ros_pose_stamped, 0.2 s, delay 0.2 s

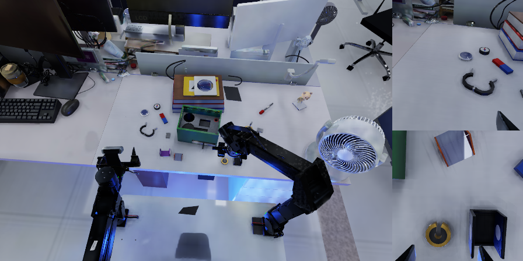R 280 -141 76, 30 -2 -95, -6 -100 0, 50. L 243 315 117, 97 6 -23, 8 -100 4, 88. Camera -137 9 932, 52 1 -85, 5 -100 2
right_pose: {position: {x: 0.2798, y: -0.1407, z: 0.0760}, orientation: {x: 0.988, y: -0.029, z: 0.152, w: 0.005}}
right_gripper: {position: 0.0500}
left_pose: {position: {x: 0.2427, y: 0.3154, z: 0.1173}, orientation: {x: -0.785, y: -0.043, z: -0.619, w: 0.007}}
left_gripper: {position: 0.0878}

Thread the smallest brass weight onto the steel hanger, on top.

right_pose: {position: {x: 0.2690, y: -0.1294, z: 0.0549}, orientation: {x: 0.984, y: -0.051, z: 0.169, w: 0.006}}
right_gripper: {position: 0.0506}
left_pose: {position: {x: 0.2427, y: 0.3154, z: 0.1174}, orientation: {x: -0.784, y: -0.042, z: -0.619, w: 0.007}}
